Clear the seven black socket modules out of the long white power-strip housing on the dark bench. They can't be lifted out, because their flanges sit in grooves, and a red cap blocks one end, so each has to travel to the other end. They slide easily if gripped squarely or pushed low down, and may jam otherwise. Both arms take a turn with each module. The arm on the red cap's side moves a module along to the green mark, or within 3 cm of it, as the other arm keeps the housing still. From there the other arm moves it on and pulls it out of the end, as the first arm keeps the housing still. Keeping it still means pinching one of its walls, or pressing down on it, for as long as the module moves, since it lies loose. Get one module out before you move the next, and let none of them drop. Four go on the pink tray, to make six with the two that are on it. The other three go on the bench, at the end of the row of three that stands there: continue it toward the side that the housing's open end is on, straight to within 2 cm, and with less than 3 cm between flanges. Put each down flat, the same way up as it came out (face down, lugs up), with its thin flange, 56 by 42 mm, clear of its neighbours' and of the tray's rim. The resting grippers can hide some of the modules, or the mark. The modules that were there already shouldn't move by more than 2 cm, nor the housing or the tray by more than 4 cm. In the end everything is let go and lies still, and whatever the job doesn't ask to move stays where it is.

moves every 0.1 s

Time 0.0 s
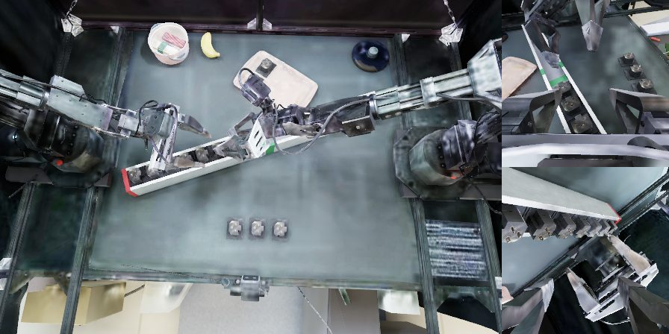C573 R483662315413550504466446423062 L476669312587548488518494598062

R507506510505498496471 L503502500499499503492
R513511521509496493471 L505505499497498506492
R522516534514493489483 L511505499496497508500
R529515544517491487500 L515504498496496510500
R541516549519486484500 L518504500496493512500
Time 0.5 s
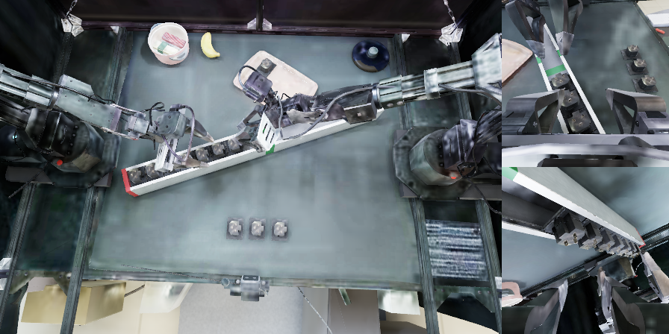C573 R492671325423564505470469410034 L477674312580559490513500599055

R550518551518484482500 L519506502495491514500
R559518547516480481500 L521506507496487515500
R565518542515476481500 L521505511497484515500
R565514532511474484500 L521502515500484513500
R562510524507474487500 L520499516503484511500
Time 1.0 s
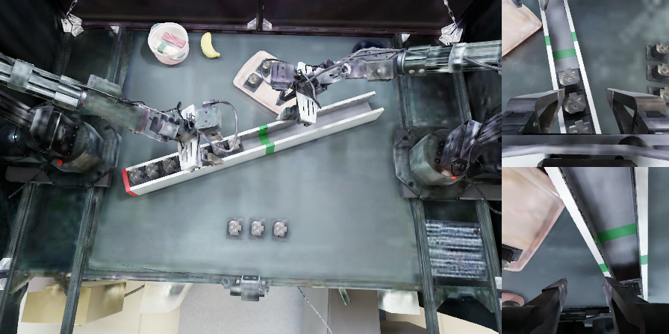C573 R519680343444583498503499400034 L484679316563577503488506599055

R553505514503477491500 L519496516503485508500
R546502508501480494500 L517494514503487506500
R536500503500484497500 L515493512503489504500
R529499501499486498500 L513492511503490502500
R516499500498493499500 L510490506502494500500
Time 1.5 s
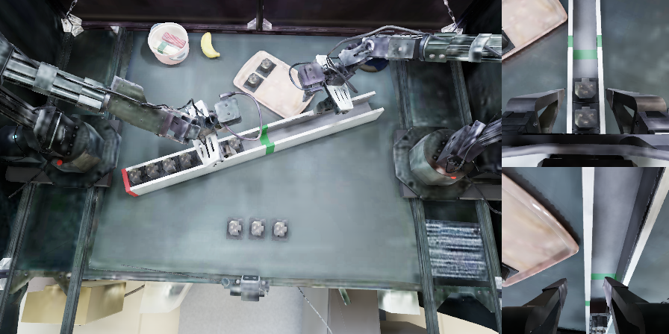C573 R537681345454588486533501405034 L488681322553583517469500595055

R507498500 L508490502
R502498499 L507491499
R501498500 L507491498
L506491499
R500498500 L504493499
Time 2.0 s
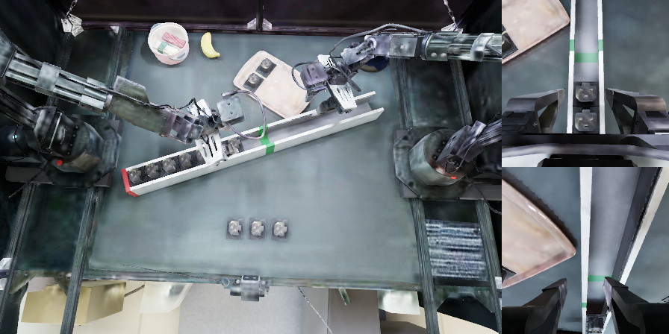C573 R538681345455588484534500406034 L490680323553583518468500595055

L502495499
L502495500
L501496500
L501497500
hold
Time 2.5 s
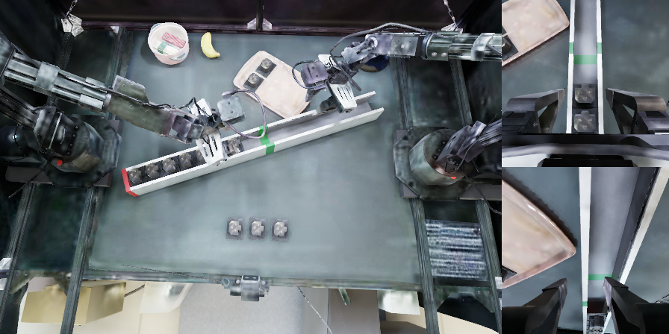C573 R538681345454587484533500406034 L490678322554582518468500595055

hold
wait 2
R500505500 L498506501
R499509501 L496512502
R499515502 L495520502
R500519501 L494527503
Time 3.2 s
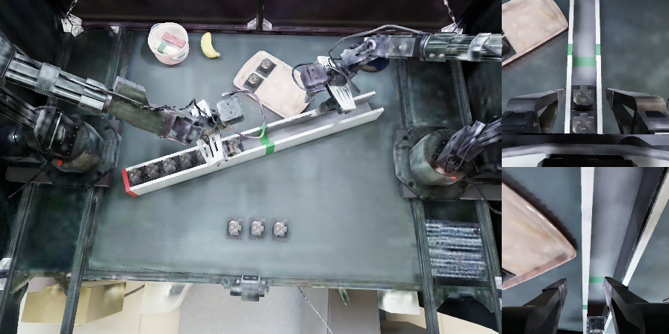C573 R537683345454587484533500406034 L491680322556581518468501595055

R500521500 L495527502501501503492
R500521500 L494525502501501503492
R500519500 L494523503501500503495
R501518500 L493522502
R501514499 L493518502
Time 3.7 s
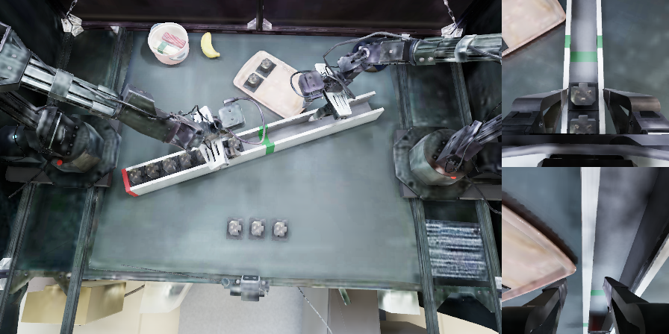C573 R537690346454587484533500406034 L491686322556581518468501595047

R501508499 L493513502
R501505499 L493511502
R501504499 L493510502
R501504499 L492511502
R501504499 L494508502
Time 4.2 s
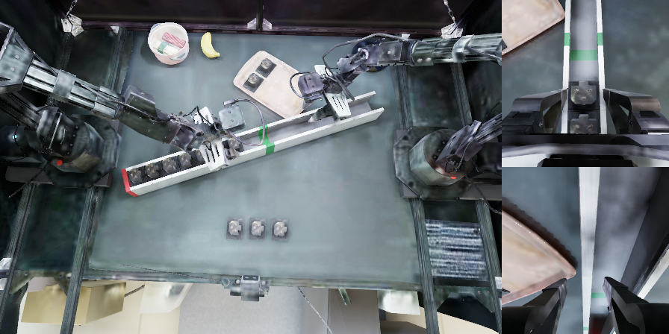C573 R537691346454587484533500406034 L491687322556581518469500595047

R501503499 L495507502
L495507501
L494508501
L495507502
L495506501
L495506502
L495507501
L495507501
L496506502
L495507501
L495506502
L496506501
L495507502
L495507501
L495506501
L495507502
L496506501
L495507502
R500500500500500501466 L495503501
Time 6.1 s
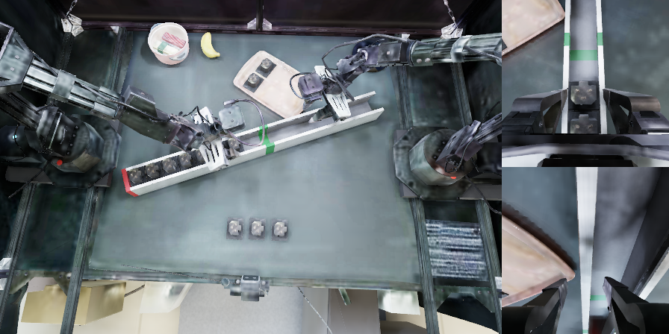C573 R538692345454587484533500406027 L491687322556581518469500595047

R500500500500500501466 L495500502
R499499500500500500479 L496496501
R500500500500500500493 L496493502
R500499501501500500492 L498493502
R500500502501500500492 L501493501
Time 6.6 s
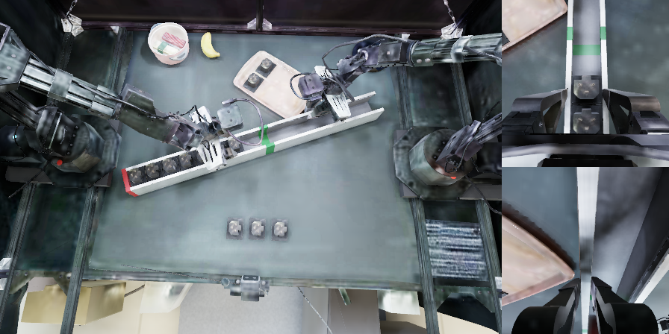C573 R538692345454587484533500406008 L489687322552583518468499595047

L502493501
L503494501
L503493501
L503493501
L503495501
L502496500
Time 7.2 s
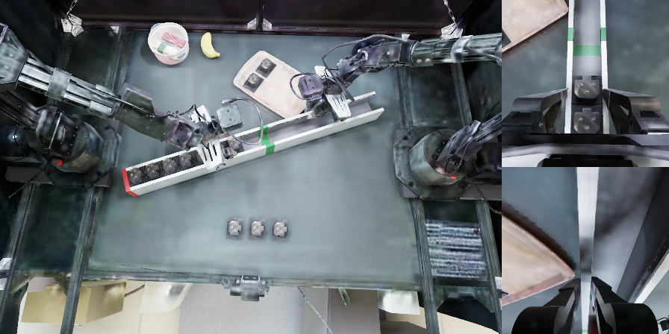C573 R538692345454587484533500406008 L489686323553583518468499595047

L503496500
L503497500
L502498500
hold
hold
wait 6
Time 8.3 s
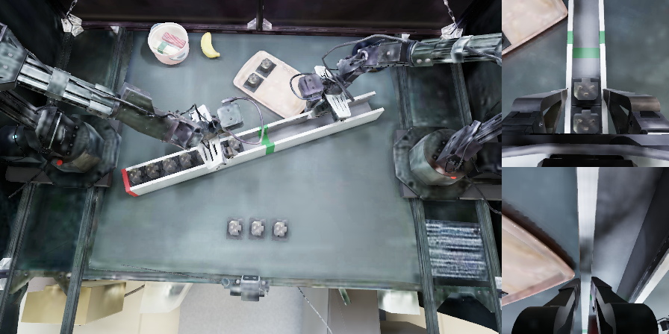C573 R538692345454587484533500406008 L489686323554582518468500595047

L500500500500500500476
L500500501500500500476
L500500500500500500486
L500500501500500500492
L500500500500500500492
L500500501500500500492
L508500503
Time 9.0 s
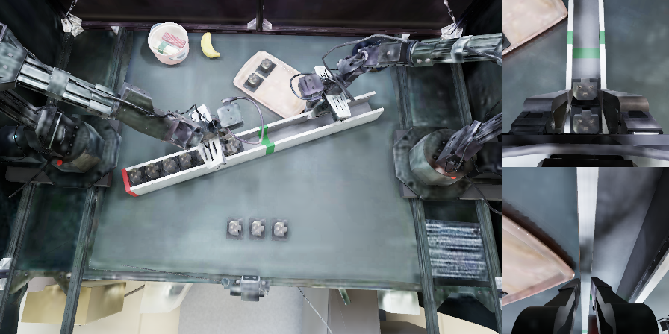C573 R538692345454587484533500406008 L490685323554582518468500595032

L515499506
L530500511
L542499515
L549499518
L551499519
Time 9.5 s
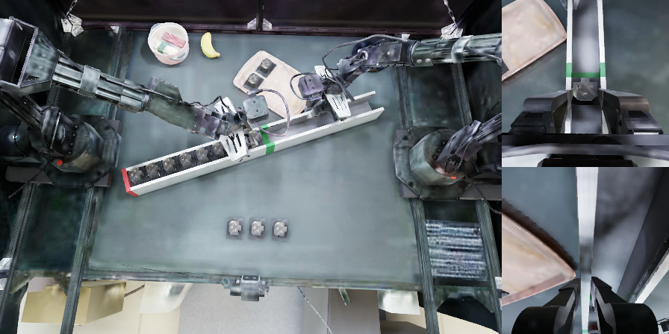C573 R538692346454587484533501406008 L505685328553583518469499595032

L541499515
L531498511
L518499505
L509499502
R500500498499500500518 L503499500500500499519
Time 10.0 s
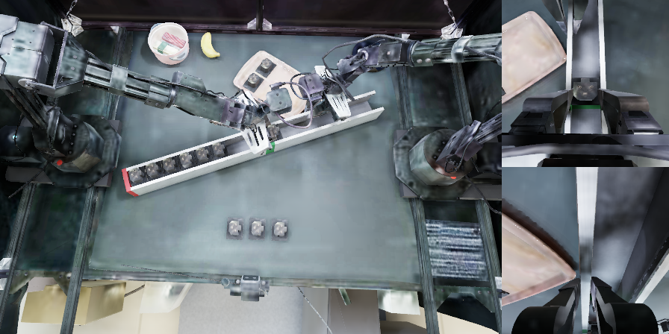C573 R538692346454587484533501406008 L515685331553583518468500595032

R500500499499500500518 L502499500500500500519
R500500499499500500514 L502499500500500500513
hold
hold
hold
hold
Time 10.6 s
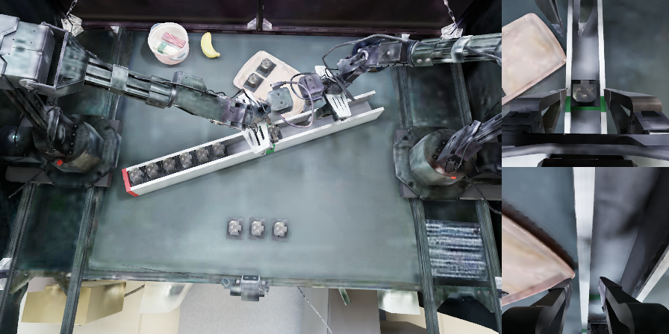C573 R538692345454587484533500406024 L515685331554582518468500595049

R499491498500500500528 L491501497
R499482498500500500528 L483500494
R493475491501500500517 L466501492
R488472484 L455499490
R476481471501498501500 L453502493500502499478
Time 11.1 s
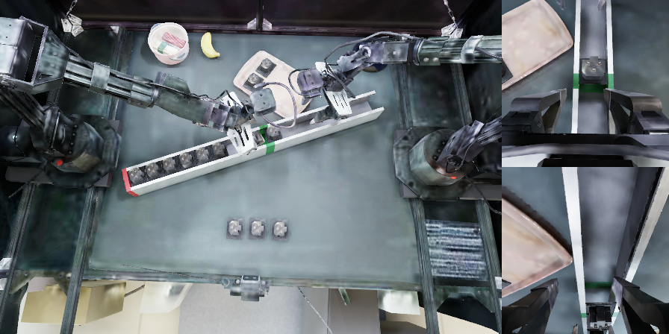C573 R537686344455588484531499405052 L506686331553583519467499594049

R466489465502497502500 L455505500500502499478
R456496468502497501500 L467512501500501500488
R451499475 L478518501
R458499483 L487515500
R466499487 L491510499
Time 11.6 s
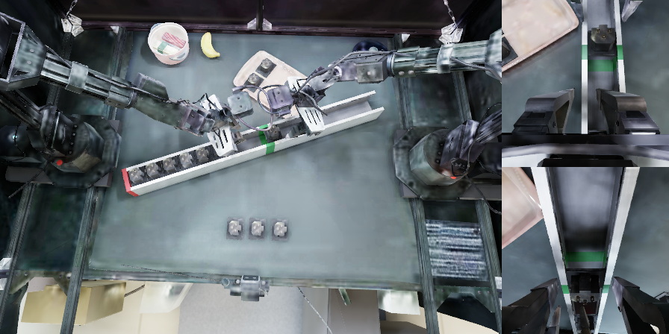C573 R519685332455588484533499405052 L495689331555581518468500595028

R480501492 L493507500
R490503496 L493507500
R495505497500500502494 L494506500
R496505498500500502494 L493506500
R498507497 L495505500
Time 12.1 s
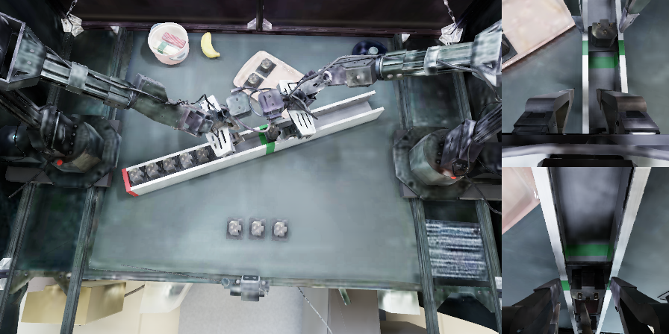C573 R514686332454587484532500405047 L494690331554582518468500595028

R500508497 L497503500
R502509496 L498502500
R502509497 L499502499
R503508497
R504508496
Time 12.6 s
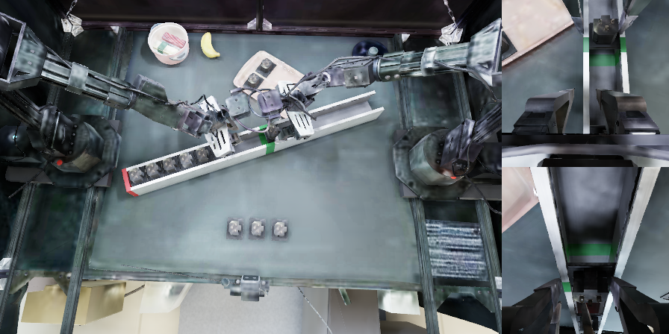C573 R513687332452586484532501405047 L493690331554582518468500595028

R505507496
R505508496
R505507496
R505507496
R505507496
R505508496
R505507496
R505507497
R505508496
R506509496501498497500
R505507496
R505508497
R505507496
R505508497
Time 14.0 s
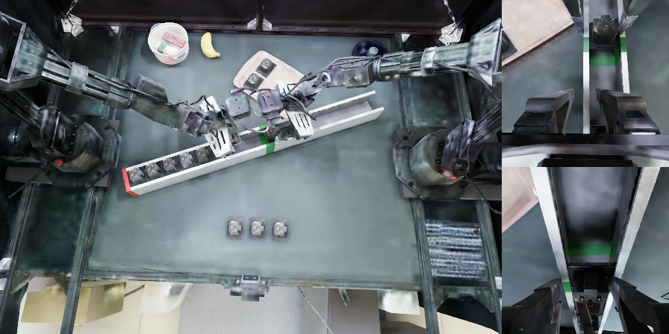C573 R513687332452586484532501405047 L493690331554582518468500595028

R505504497 L500500500500500500471
R505499497 L500500500500500500471
R506495497 L500500500500500500485
R507492497 L500500501500500500493
R504492498 L500499501500500500493
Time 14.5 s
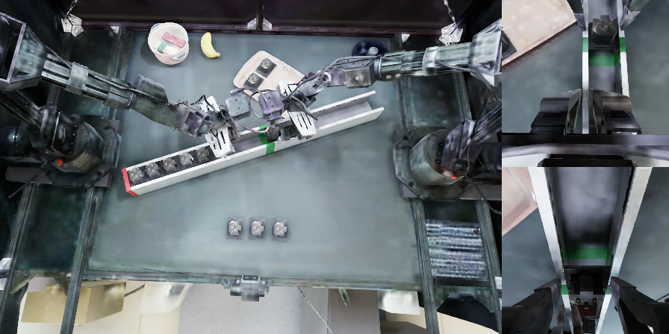C573 R515687331455588484534500406047 L493690331554582518468500595008

R502493498 L500500501500500500493
R500494499
R501495498
R500495499
R500494498
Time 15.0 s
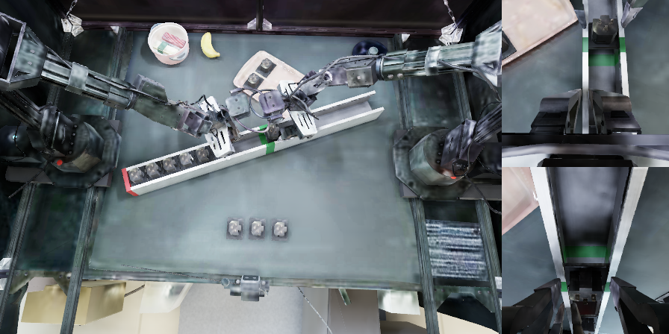C573 R515686331455588484534500406047 L493690331554582518468500595008

R501497498
R501498498
hold
hold
hold
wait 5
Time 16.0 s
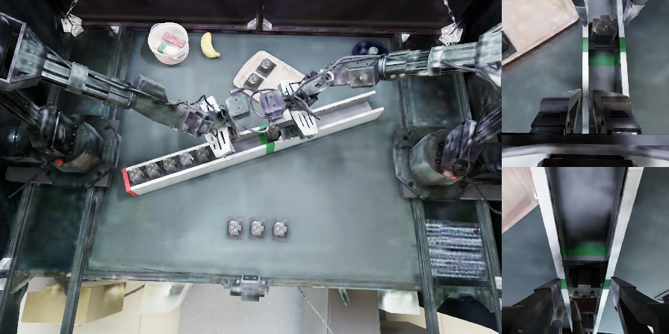C573 R516685331454588484534501406047 L493690331554582518468500595008

R500500500499500500477
R500500500499500500477
R500501501500501500486
R500500501500500501493
R500500501500500500493
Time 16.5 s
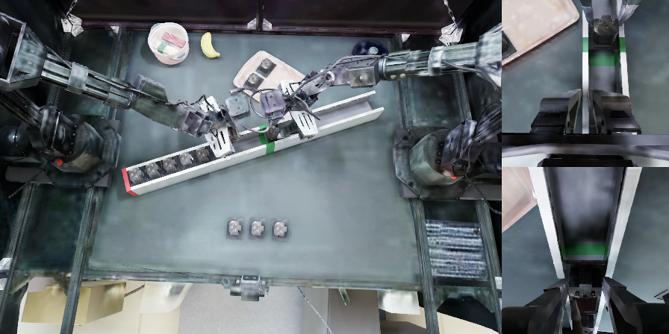C573 R515685331454587484533500406031 L493690331554582518468500595008

R500501501500500500493
R510501504
R519501506
R539500514
R554500519
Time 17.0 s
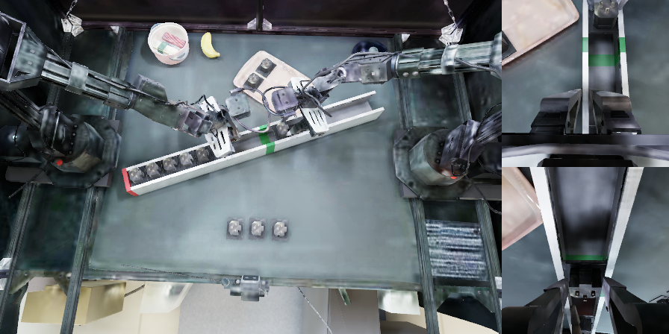C573 R524685334454587484535502406031 L493690331554582518468500595008

R565501523
R569501524
R570501524
R570502523
R569502523498502499490
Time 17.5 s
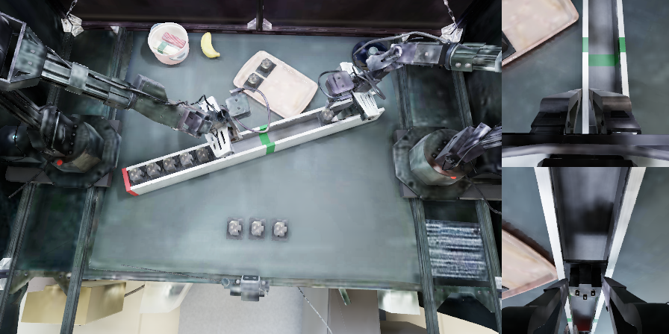C573 R554685344454587485535502406031 L493690331554582518468500595008

R569502522498502499490
R570502522497502499490
R571502522497502499490
R568502520497502500490
R566502518497502500490
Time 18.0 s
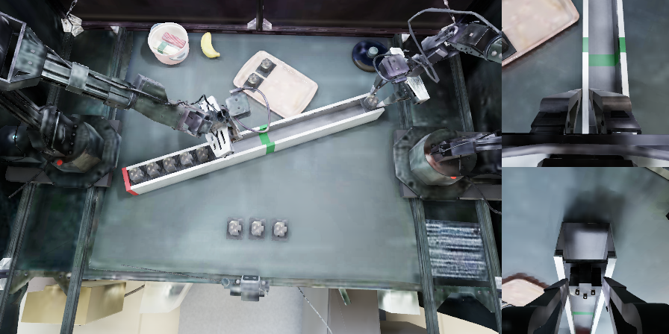C573 R582684353454588485534502406031 L493690331554582518468500595008

R552502514497501500490
R538502510497501500490
R519502505497500500490
R508501502
R499495510
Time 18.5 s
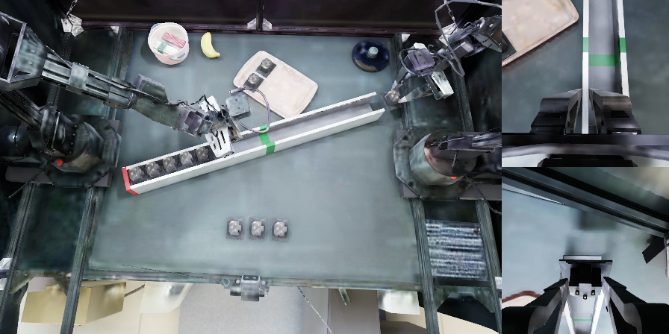C573 R597684357454587485533501406031 L494690331554582518468500595008

R495488519
R485482529498506501490 L500500500500500500527
R475478535498512501490 L500500500500500500527
R455486531498519501490 L500500500500500500520
R440497524499523501490
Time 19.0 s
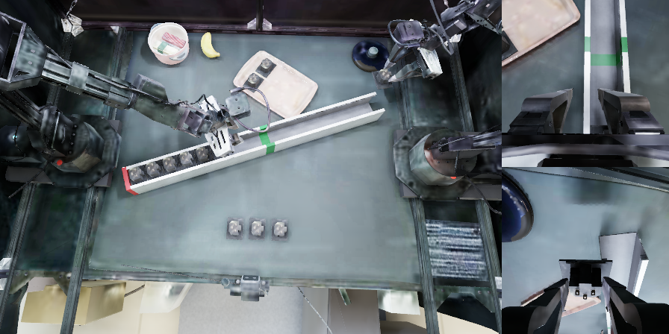C573 R587678369452588493514499401031 L493691331554582518468500595033

R427504518500526501490 L502491498500501499521
R422507517500527501490 L502485497500500500521
R421508516501528501490 L503480490500500499512
R420507516501528501490 L507477482
R420507517502528500490 L501483474500502498500
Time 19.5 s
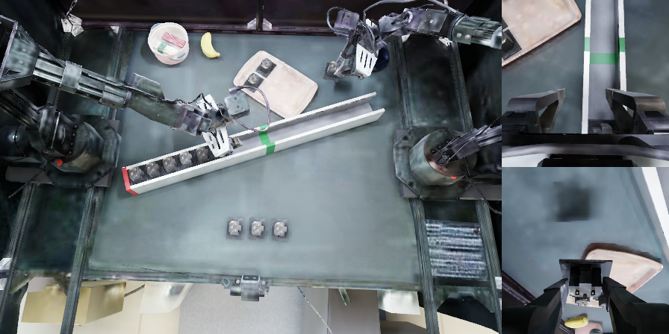C573 R554681376454588514468498405031 L492687329551584519466499594054

R421507517502527500490 L496489470500502497500
R425509517503522500490 L481493474500502497500
R429510516504517500490 L468498477
R450519513504508500490 L469498483
R468528510504501499490 L476498486
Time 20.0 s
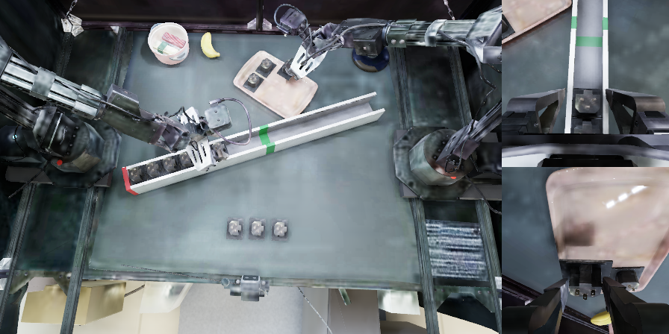C573 R527688381461588528441500419031 L482686321553582519466501594054

R485526509 L486498492
R491520506 L494499494
R494509505 L499499496
R495503503 L500499495
R496501501 L500499495
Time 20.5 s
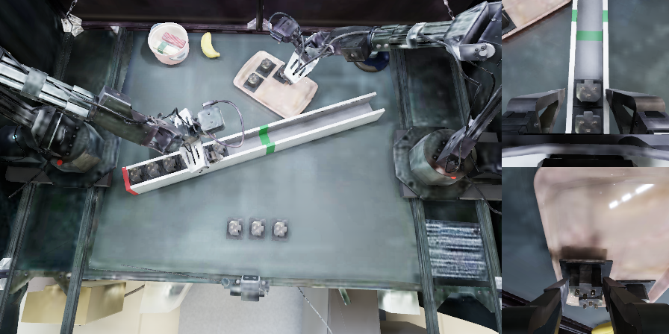C573 R525694383462588529441501419031 L480686320554582519467500594054

R496500501 L500499495
R496500502 L500499497
R496500502 L500499498
R497499502
R497498501
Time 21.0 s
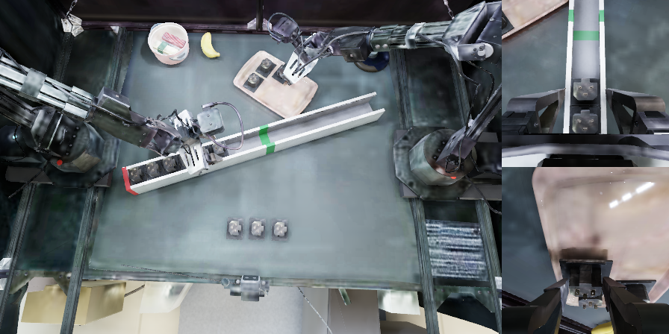C573 R524694383462588529441501419031 L480685319554582518468500595054

R498498501
R498499501
hold
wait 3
R500501498
R500505495
